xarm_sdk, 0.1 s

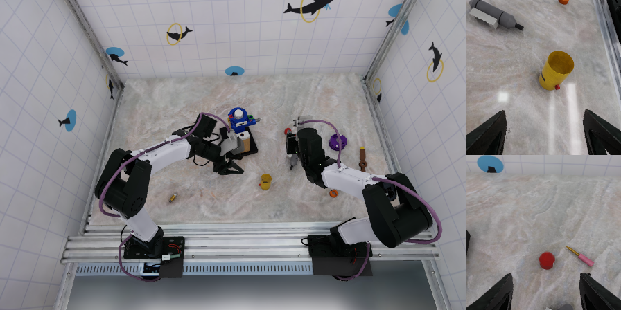R 373 -189 129, 90 8 -43, 8 -100 -1, 50. L 257 14 114, -11 -80 -59, -97 -3 22, 58. Camera -174 2 945, 49 4 -87, 0 -100 -4
right.set_servo_cartesian([372.8, -189.1, 128.6, -178.9, -64.3, 3.8])
right.set_gripper_position(462)
left.set_servo_cartesian([256.9, 14.4, 114.1, 159.0, -51.2, -71.6])
left.set_gripper_position(535)

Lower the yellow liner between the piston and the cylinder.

right.set_servo_cartesian([397.1, -208.2, 151.3, -179.2, -70.3, -0.1])
left.set_servo_cartesian([241.0, -20.8, 93.6, 173.8, -46.4, -104.0])
left.set_gripper_position(507)
